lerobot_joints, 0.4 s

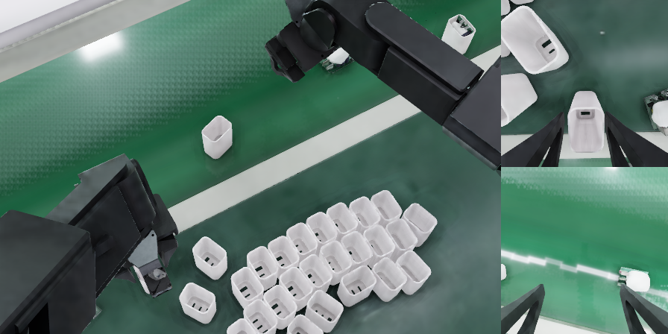R joints -47 8 30 -53 -27 -4 70, 627 -139 85, 38 10 -92, 24 -97 -1, 79. L joints 75 -27 -113 73 -64 -40 61, 452 197 44, -26 0 -97, 2 100 0, 42. Camera 121 226 915, 40 -23 -89, -49 -87 0
{"right_j1.pos": -46.7, "right_j2.pos": 8.0, "right_j3.pos": 30.1, "right_j4.pos": -53.2, "right_j5.pos": -26.8, "right_j6.pos": -4.3, "right_j7.pos": 69.9, "right_grip.pos": 79, "left_j1.pos": 75.0, "left_j2.pos": -27.4, "left_j3.pos": -112.8, "left_j4.pos": 72.9, "left_j5.pos": -63.7, "left_j6.pos": -39.7, "left_j7.pos": 61.1, "left_grip.pos": 42}

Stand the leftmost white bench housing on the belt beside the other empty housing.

{"right_j1.pos": -47.1, "right_j2.pos": 10.9, "right_j3.pos": 26.4, "right_j4.pos": -45.6, "right_j5.pos": -27.0, "right_j6.pos": -7.7, "right_j7.pos": 66.4, "right_grip.pos": 79, "left_j1.pos": 75.4, "left_j2.pos": -27.5, "left_j3.pos": -112.6, "left_j4.pos": 73.0, "left_j5.pos": -63.5, "left_j6.pos": -40.0, "left_j7.pos": 61.3, "left_grip.pos": 19}
